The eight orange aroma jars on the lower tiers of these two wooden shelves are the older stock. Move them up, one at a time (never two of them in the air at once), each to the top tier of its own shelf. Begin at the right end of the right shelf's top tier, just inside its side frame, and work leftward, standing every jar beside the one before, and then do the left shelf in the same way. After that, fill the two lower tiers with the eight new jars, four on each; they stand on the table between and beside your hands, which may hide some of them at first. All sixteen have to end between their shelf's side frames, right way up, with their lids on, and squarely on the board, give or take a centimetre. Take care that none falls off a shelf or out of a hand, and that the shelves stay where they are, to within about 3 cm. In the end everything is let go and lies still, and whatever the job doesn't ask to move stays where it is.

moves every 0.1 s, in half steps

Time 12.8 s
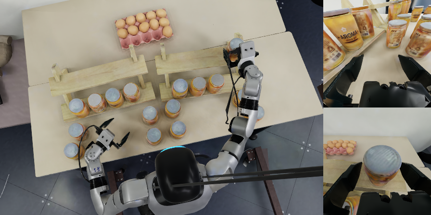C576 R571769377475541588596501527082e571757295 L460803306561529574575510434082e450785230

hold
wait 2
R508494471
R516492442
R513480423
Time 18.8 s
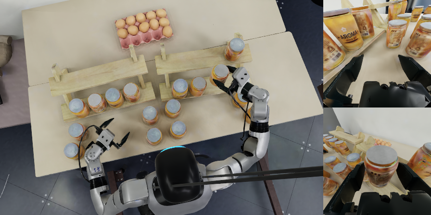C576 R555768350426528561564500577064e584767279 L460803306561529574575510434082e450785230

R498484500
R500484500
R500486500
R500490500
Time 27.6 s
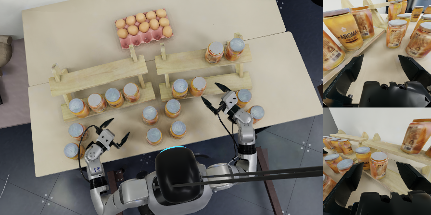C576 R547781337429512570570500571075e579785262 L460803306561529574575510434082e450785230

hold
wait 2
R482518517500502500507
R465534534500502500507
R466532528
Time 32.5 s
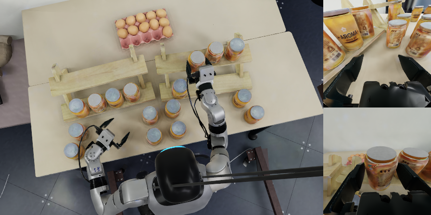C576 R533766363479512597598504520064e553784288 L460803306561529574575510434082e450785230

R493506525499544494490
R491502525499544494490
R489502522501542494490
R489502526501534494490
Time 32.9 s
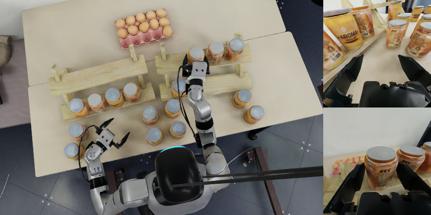C576 R533767368506513599600504494064e543783290 L460803306561529574575510434082e450785230

R489502526502524492490
R488498518502514492490
R486502507502504492490
R484504501504500493490
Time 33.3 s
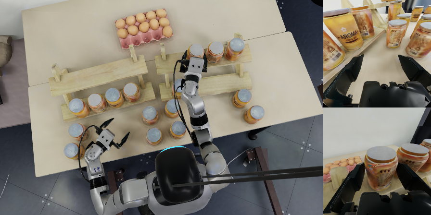C576 R533768371516514598599503484064e540781291 L460803306561529574575510434082e450785230

R484504499504498493490
R484510497504498493490
R490506498501498494514
R496502499501498494509
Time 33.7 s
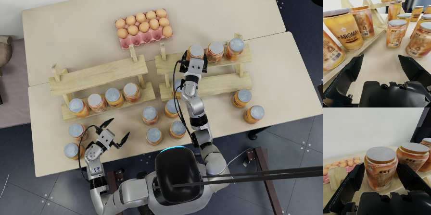C576 R534769371517512598598504483069e540781291 L460803306561529574575510434082e450785230

R500502498499500494506
R498504498
R495506497
R493506496499498494500
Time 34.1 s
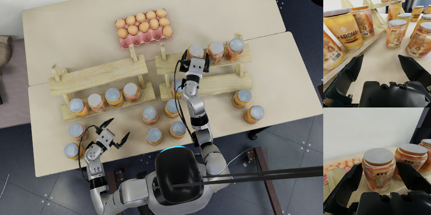C576 R535768371517512598598504483072e540781291 L460803306561529574575510434082e450785230

R491506496497498493500
R491506496499498494500
R491506496497498493500
R493506496499498496500
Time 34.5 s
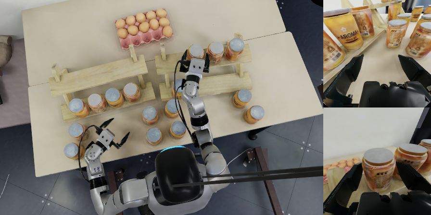C576 R535769371517512598598503483072e540781291 L460803306561529574575510434082e450785230

R492506498
R494502499
R496500499
hold
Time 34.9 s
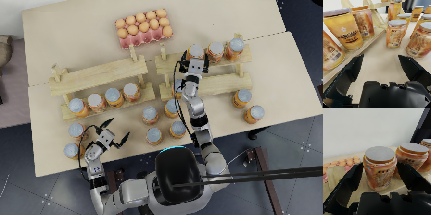C576 R534769371516512598599502483072e540782291 L460803306561529574575510434082e450785230

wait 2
R494498470
R491496441
R487492422
R489492433500488498511
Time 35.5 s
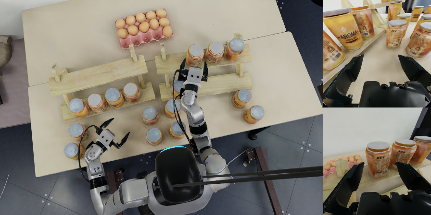C576 R533769361516512598599502484074e540786286 L460803306561529574575510434082e450785230

R490500447498474498511
R494508460496462499506
R489514465494456501500
R494516468494456501500
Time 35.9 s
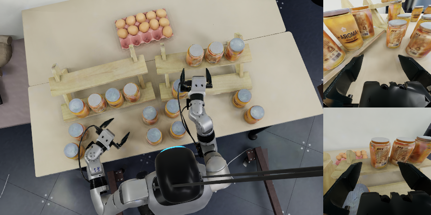C576 R533771354496514599600499504082e547790282 L460803306561529574575510434082e450785230

R496516471494456501500
R496516469493456503500
R496516469491456502500
R498516469492456500500
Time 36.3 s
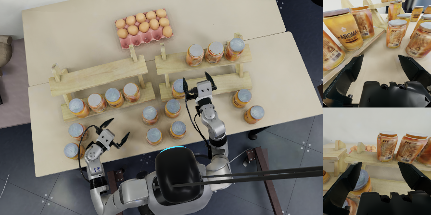C576 R533773349474517595596499527082e556791279 L460803306561529574575510434082e450785230

R500516469494456501500
R502516470493458503500
R502512470495458503500
R504512470495458503500
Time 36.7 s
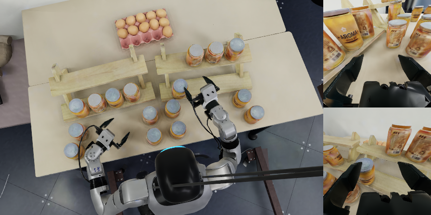C576 R532777343447522582584498555082e568788274 L460803306561529574575510434082e450785230

R504510470496460501500
R505508475496462501500
R505506476496466501500
R507506483498476502500
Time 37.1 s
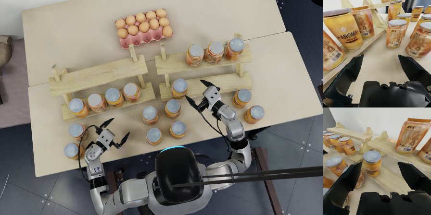C576 R532779338429525566568499573082e575785271 L460803306561529574575510434082e450785230

R502504490498482502500
R499506494500486502500
R498506498498488502500
R498504498500490500500
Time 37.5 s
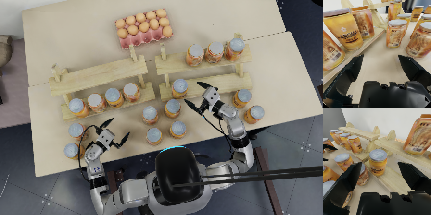C576 R529781336422526557559501580082e577783271 L460803306561529574575510434082e450785230

R500506500498492498500
hold
R507496505
R509494506
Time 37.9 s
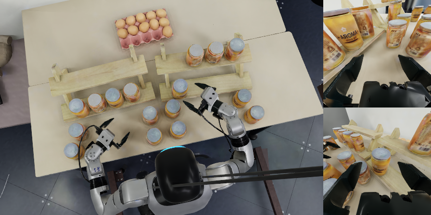C576 R528782335420527554556501583082e577783271 L460803306561529574575510434082e450785230

R511494506
R511494506
R511494506
R511494506
R509494504
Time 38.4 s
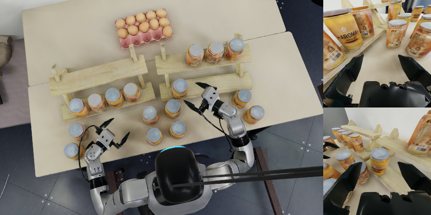C576 R529782336421527555557500582082e577783271 L460803306561529574575510434082e450785230

R506498501
hold
hold
hold
R479518514
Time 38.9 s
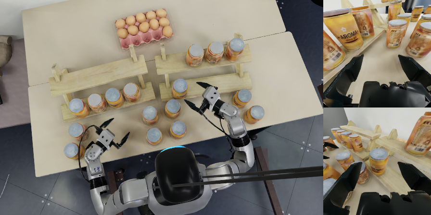C576 R529782336421526555557500582082e577783272 L460803306561529574575510434082e450785230

R460536529500498502500
R463532523
R465534520
R461534523
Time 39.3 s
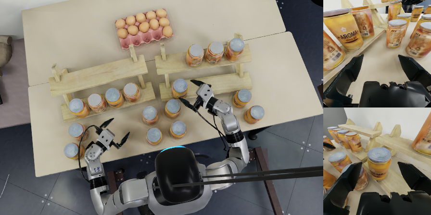C576 R523787341420525555557502582082e573785274 L460803306561529574575510434082e450785230

R459532522
R468526518
R478516510
R483508505
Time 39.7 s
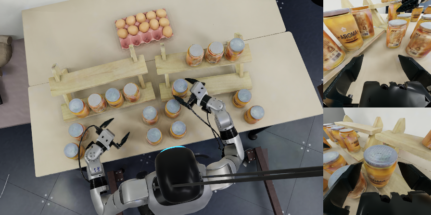C576 R519791344420526555557502582082e569786277 L460803306561529574575510434082e450785230

R487502502502498498460
R490498500502498500460
R492496500502498500460
R492496500502500500460
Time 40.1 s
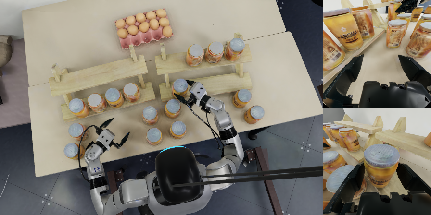C576 R519792344420526555557501582064e569786277 L460803306561529574575510434082e450785230

R492496500502500500460
R492496498502498500460
R494472499
R496448497
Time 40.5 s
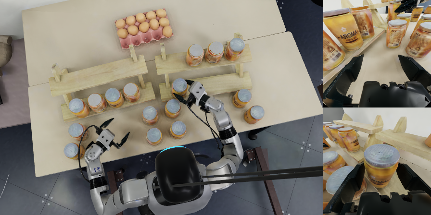C576 R518791344421528554557501582064e569785278 L460803306561529574575510434082e450785230

R498414498
R498388500
R500382498
R503386496
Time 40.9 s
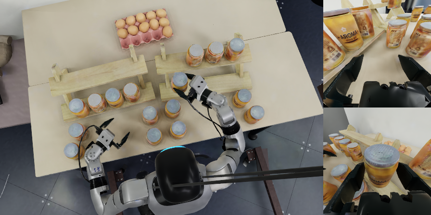C576 R517775344420527554556499583064e569780284 L460803306561529574575510434082e450785230

R503428496
R503468496
R504494499
R502490500
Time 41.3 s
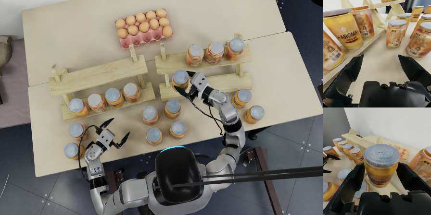C576 R517767344420527554556501583064e569776288 L460803306561529574575510434082e450785230

R502490500
R502490500
R502492500
R502494500
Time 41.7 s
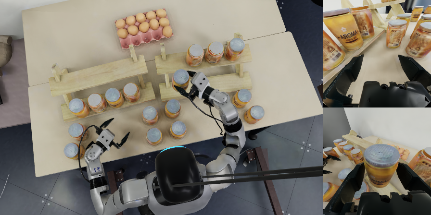C576 R518766344420527554556501583064e569776288 L460803306561529574575510434082e450785230

R500496500
hold
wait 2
R498498510500516500490
R496500518500530500490
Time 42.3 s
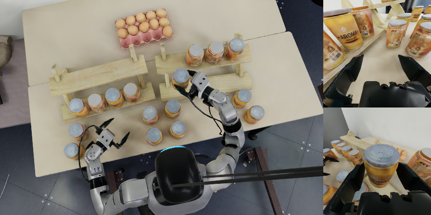C576 R517766345423525559561501579064e567777289 L460803306561529574575510434082e450785230

R496502522498540500490
R499504524498542500490
R501504525498544498490
R505506525499546496490
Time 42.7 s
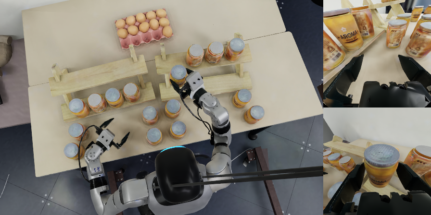C576 R516766348439525575578503563064e556781291 L460803306561529574575510434082e450785230

R503506525499546496490
R501506525499544494490
R501504525501544494490e447502500
R498504522501542494490e449498498
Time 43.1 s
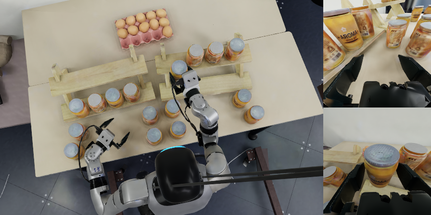C576 R517766353464526590593503537064e544782291 L460803306561529574575510434082e450785230

R488504520501540496490
R480498518501538496490
R491496523501542494490
R494498521502542492490
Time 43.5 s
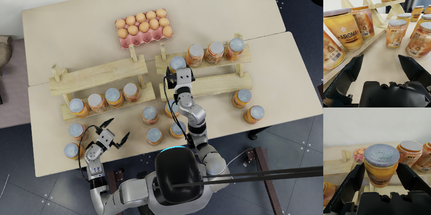C576 R515766357486527595599504513064e534780290 L460803306561529574575510434082e450785230

R490498520504540493490
R490496520504542493490
R490492520504542493490
R490490518504542493490
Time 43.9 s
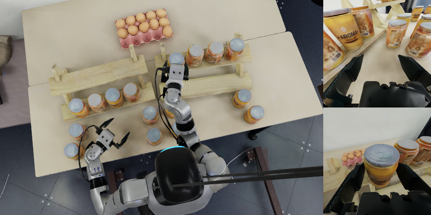C576 R515767360509528596599503490064e527778289 L460803306561529574575510434082e450785230

R494492519505542493490
R496492520505542493490
R496492522505534493490
R493492523505526493490
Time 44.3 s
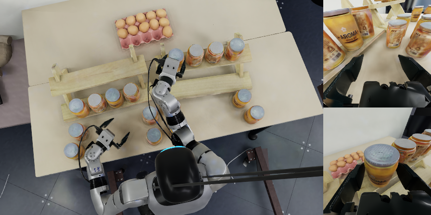C576 R515767364532529590594503465064e521770290 L460803306561529574575510434082e450785230

R495492517506514491490
R495494507506506491490
R496496501506500491490
R492494498508498491490
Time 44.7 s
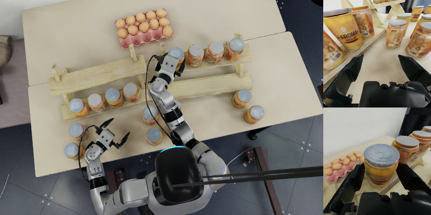C576 R515769366539529587591503458064e520767292 L460803306561529574575510434082e450785230

R490498498506496491490
R496500499504498491514
R500502500502498492512
R502502500500498492509
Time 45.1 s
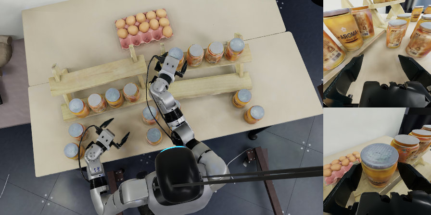C576 R516771367540528587590504457075e521768292 L460803306561529574575510434082e450785230

R498496500502498492500
R494492499502498492500
R493492496502498492500
R492492498502496492500
